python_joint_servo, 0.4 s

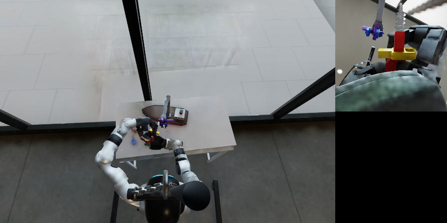R joints -46 8 -7 52 37 58 66, 281 50 230, 8 4 100, 38 92 -7, 16, tips -28 74 130, -23 91 128, -57 44 58. L joints -93 62 -96 20 -66 -11 -43, 276 61 256, -79 -52 -32, 58 -80 -15, 22, tips 23 62 121, 22 87 125, 50 34 46. Camera 26 -8 1100, 42 -2 -91, -2 -100 1
right.servo_j([-0.804, 0.131, -0.117, 0.912, 0.654, 1.013, 1.154])
right.gripper.move(0.016)
right.move_thumb(-0.028, 0.074, 0.130)
right.move_index(-0.023, 0.091, 0.128)
right.move_middle(-0.057, 0.044, 0.058)
left.servo_j([-1.623, 1.077, -1.679, 0.352, -1.145, -0.196, -0.745])
left.gripper.move(0.022)
left.move_thumb(0.023, 0.062, 0.121)
left.move_index(0.022, 0.087, 0.125)
left.move_middle(0.050, 0.034, 0.046)

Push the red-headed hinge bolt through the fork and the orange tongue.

right.servo_j([-0.766, 0.059, -0.103, 0.895, 0.640, 0.950, 1.234])
right.gripper.move(0.000)
right.move_index(-0.024, 0.092, 0.128)
left.servo_j([-1.652, 1.014, -1.686, 0.566, -1.121, -0.168, -0.797])
left.gripper.move(0.029)
left.move_thumb(0.023, 0.063, 0.121)
left.move_index(0.022, 0.087, 0.124)
